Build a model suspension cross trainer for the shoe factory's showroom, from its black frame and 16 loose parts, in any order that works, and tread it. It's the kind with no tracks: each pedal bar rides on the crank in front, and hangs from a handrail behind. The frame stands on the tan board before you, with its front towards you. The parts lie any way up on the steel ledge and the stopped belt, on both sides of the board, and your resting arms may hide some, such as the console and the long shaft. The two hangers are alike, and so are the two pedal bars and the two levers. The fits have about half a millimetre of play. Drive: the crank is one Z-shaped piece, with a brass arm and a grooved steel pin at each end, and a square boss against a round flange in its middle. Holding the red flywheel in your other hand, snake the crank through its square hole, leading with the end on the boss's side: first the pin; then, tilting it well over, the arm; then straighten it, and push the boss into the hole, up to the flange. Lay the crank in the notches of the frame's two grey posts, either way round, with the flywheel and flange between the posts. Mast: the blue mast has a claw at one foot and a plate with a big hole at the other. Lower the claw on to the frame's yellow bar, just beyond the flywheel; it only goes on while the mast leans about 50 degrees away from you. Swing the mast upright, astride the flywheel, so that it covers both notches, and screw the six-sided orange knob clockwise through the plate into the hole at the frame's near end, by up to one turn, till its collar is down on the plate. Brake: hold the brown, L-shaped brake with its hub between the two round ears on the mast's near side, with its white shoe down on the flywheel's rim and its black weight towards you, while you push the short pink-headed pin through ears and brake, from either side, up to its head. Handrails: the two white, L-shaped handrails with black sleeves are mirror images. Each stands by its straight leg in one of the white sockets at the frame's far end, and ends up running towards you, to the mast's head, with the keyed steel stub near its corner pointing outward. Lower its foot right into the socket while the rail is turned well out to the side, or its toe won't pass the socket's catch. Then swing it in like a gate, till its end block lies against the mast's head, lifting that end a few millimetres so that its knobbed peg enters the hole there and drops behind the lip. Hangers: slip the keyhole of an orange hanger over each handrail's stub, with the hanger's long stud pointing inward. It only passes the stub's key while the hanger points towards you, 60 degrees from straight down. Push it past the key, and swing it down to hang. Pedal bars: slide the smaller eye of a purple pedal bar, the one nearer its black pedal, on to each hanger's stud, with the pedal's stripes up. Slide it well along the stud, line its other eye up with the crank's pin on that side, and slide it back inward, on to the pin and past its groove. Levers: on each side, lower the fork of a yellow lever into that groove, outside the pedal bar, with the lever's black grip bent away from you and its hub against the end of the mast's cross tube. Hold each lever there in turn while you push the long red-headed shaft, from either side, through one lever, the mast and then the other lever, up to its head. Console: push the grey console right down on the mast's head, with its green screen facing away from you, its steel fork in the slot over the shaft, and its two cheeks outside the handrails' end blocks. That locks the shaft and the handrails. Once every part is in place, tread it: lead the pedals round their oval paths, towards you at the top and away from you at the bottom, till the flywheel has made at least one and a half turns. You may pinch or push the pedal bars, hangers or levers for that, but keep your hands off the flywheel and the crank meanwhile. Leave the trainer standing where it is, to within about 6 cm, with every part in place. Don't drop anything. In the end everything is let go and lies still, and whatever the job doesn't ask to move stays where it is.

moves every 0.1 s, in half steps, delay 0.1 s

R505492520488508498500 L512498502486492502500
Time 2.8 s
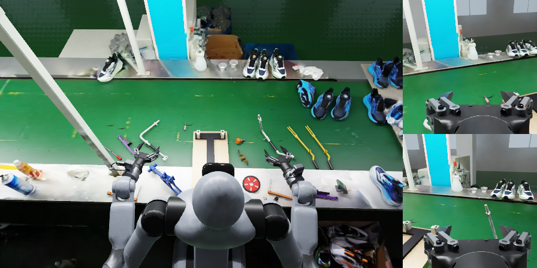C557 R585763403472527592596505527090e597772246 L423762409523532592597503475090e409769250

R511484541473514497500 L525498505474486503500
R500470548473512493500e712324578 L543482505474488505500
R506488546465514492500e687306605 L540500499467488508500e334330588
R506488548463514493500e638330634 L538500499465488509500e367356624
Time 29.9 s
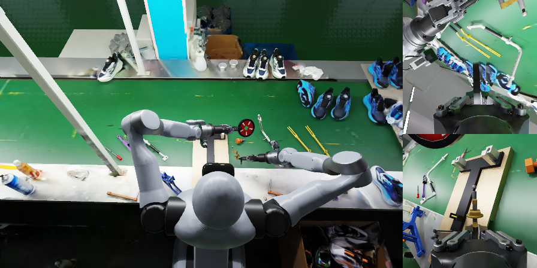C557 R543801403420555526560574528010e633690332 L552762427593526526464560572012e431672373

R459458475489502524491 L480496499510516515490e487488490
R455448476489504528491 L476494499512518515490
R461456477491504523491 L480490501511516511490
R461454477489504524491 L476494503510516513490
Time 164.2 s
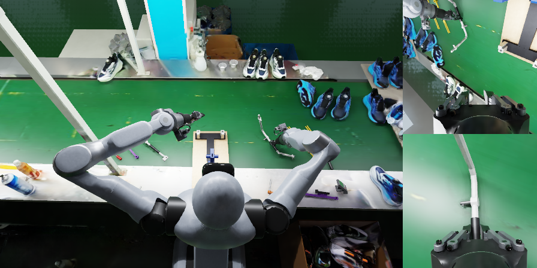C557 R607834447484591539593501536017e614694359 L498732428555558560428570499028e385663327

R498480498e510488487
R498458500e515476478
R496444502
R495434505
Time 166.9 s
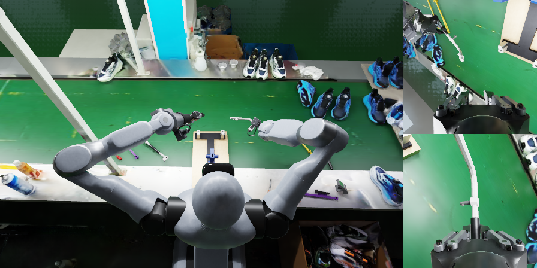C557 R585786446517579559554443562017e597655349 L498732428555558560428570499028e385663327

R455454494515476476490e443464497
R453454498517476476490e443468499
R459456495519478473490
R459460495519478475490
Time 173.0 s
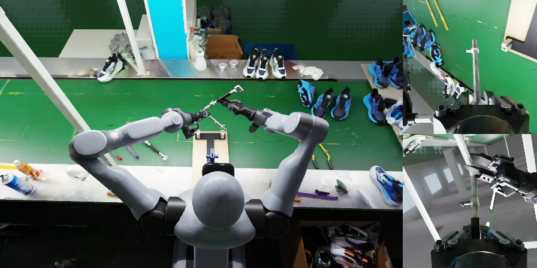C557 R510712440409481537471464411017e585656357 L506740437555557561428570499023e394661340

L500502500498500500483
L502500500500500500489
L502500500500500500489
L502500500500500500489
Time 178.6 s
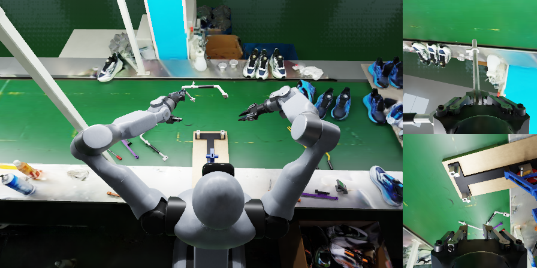C557 R542746434437575520468499405029e582642342 L472734475533540586406527523012e399659343

R501496504 L489534526490494501490
R500496502e519502494 L499536522490492503490
Re523504493 L509554523484490504490
R498494502 L513566527482490504490
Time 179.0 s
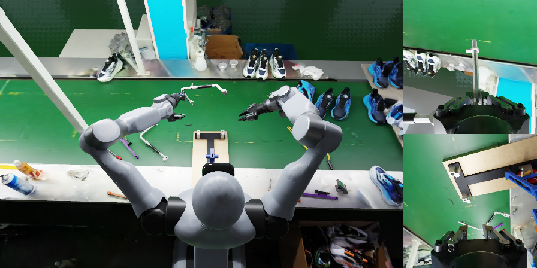C557 R542745434437575520468499405029e584642341 L470745480527549583405527514012e404660350

L505538520490494503490
L520534512491498507490
L535546508487498510490
L549558508485498510490
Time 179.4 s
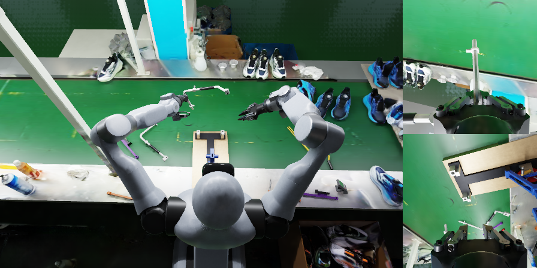C557 R542745435437575521469500405029e585642341 L473755483521558579403525508012e411662358

Re516504496 L527534507491498505490
Re518504496 L534522500493502507490
L548528496491504511490
L569536491490508513490
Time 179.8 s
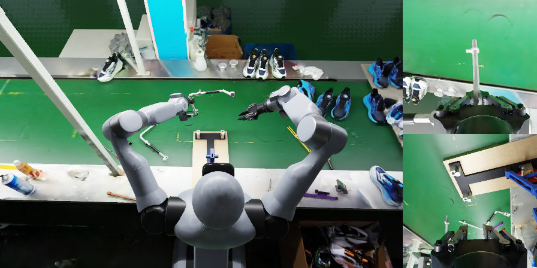C557 R542745435437575521468500405029e587643340 L480764483517565574402520506012e420664364

L542522495493504509490
L541512493497506508490
L553512487498510512490
L574518479496516515490
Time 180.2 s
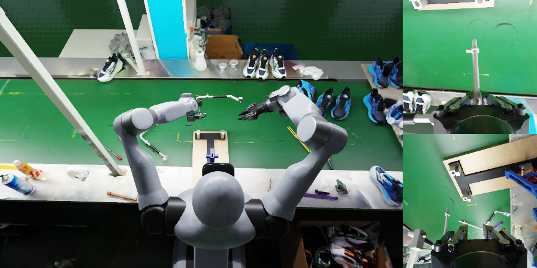C557 R542745435437575521468500405029e587643340 L490769481516570570401513509012e428665368

L545508488497510508490
L541502487499510508490e507512509
L554498481501514510490e507512509
Re512504497 L577502472501520508490
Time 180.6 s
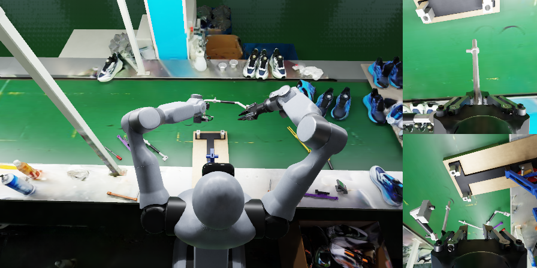C557 R542745435437575521468500405029e587643340 L500771477516572567402505518012e434665370

Re512504497 L550502480501514506490
L543500476502514504490
L553494471504518503490e490510503
L570492461504522501490e491512505
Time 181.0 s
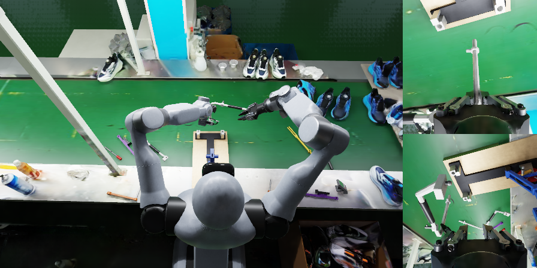C557 R542745435437575521468500405029e589643340 L511771472521572566404501529012e437666371

L545496474500514500490
L541498471502514498490
L548492466504518498490
L549494459502520498490e482510502
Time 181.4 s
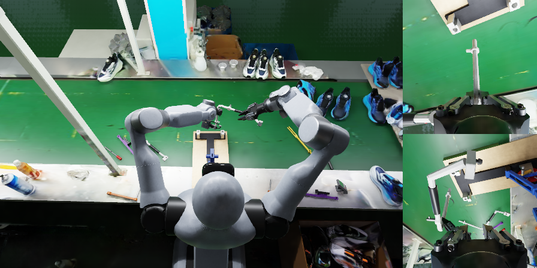C557 R542745435437575521468500405029e589643340 L521771466529571564409501541012e435667372

L541490471504516498490e480516505
L522498483502506498490
L515512488500504500490
L511520493
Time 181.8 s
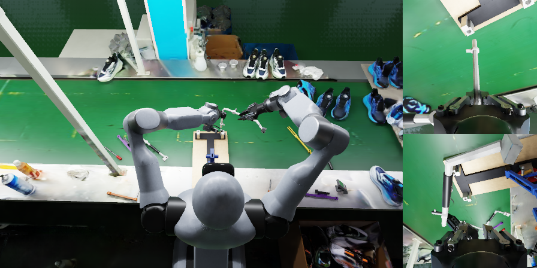C557 R542745435437575521468500405029e589643340 L527770461536570562413501548012e433669372

L511524491500504500490e491526511
L507520493e487528510
L505516493
L507512495502502500490
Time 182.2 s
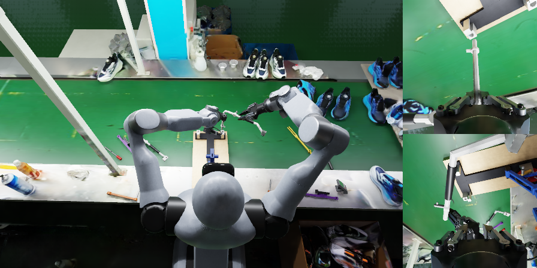C557 R542745435437575521468500405029e589643340 L529774459537570562413502550012e432673374

L507510495
L507514493500504500490
L505510495e491520507
L502506498e491518505
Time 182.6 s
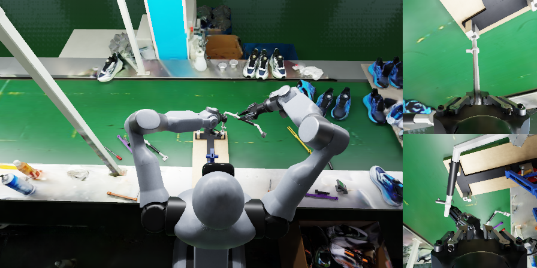C557 R542745435437575521468500405029e589643340 L530776459538569561414502552012e432674375

hold
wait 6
L502506500
L502510500
L500512500
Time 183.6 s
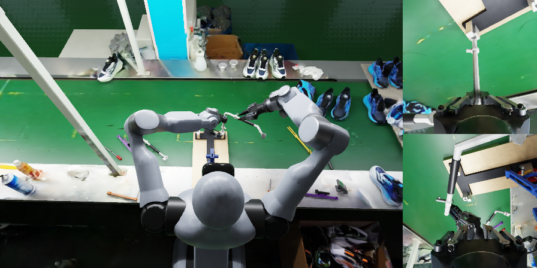C557 R542745435437575521468500405029e589643340 L530777458538569561414502552012e431677375

L498512500
L498510502e493518505
L500508502e491520505
L498506502
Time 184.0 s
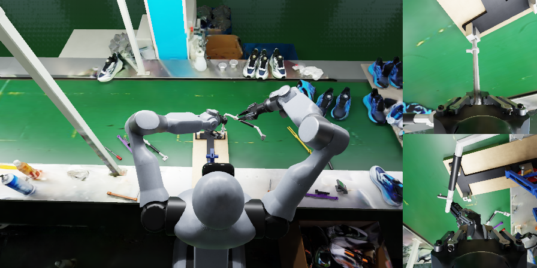C557 R542745435437575521468500405029e589643340 L530779458538569561415501552012e431679376

L498506502
L498506502
L498508502
L498506502
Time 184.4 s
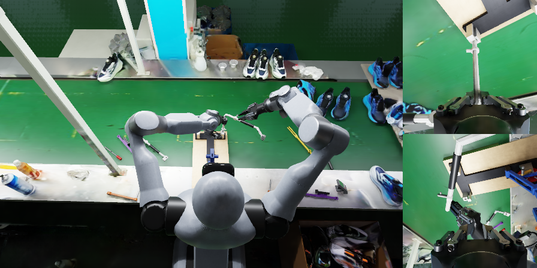C557 R542745435437575521468500405029e589643340 L531781458539569561415502552012e430680377

Le494510503
Le494508501
hold
hold
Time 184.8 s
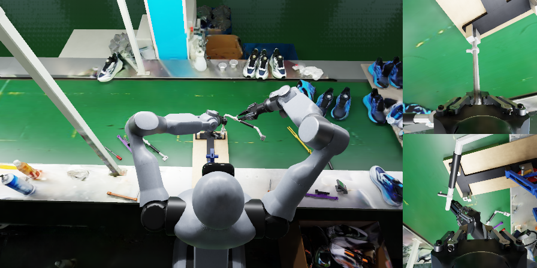C557 R542745435437575521468500405029e589643340 L530781458538569561415501552012e430682377

hold
L498506500
L498512500
L500516500
L500518500
L500518500
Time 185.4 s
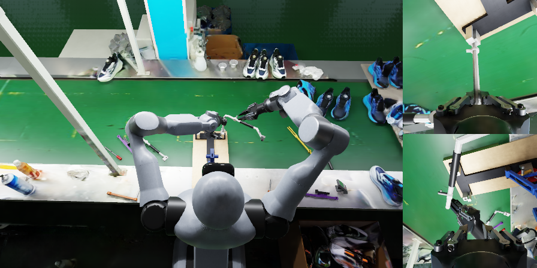C557 R542745435437575521468500405029e589643340 L530783458538569561414502552012e430683377

L500518500
L502516500e497522506
L502516500e495524507
L500510500
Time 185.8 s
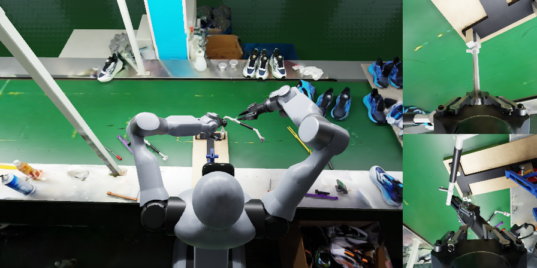C557 R542745435437575521468500405029e589643340 L530787458538569561415501552012e430686378

L500510500
L500512500
L500510500
L500506500
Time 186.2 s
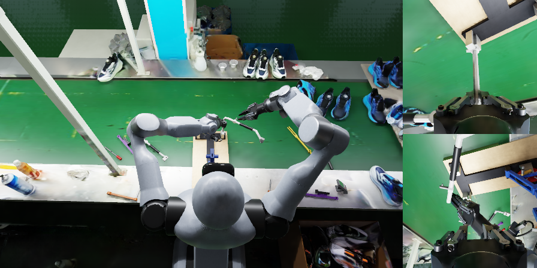C557 R542745435437575521468500405029e589643340 L530789458538569561414502552012e429688379

hold
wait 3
L502500500500508500490
L500498500500516500490
L498498498500524500490
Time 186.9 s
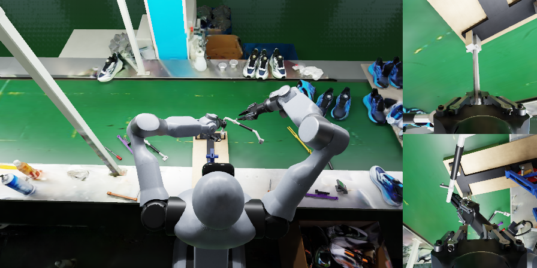C557 R542745435437575521468500405029e589643340 L531789458541569560417501555012e429688379

L498500498500530500490
L498500498500532500490
L498500500500534500490
L498500500498534500490
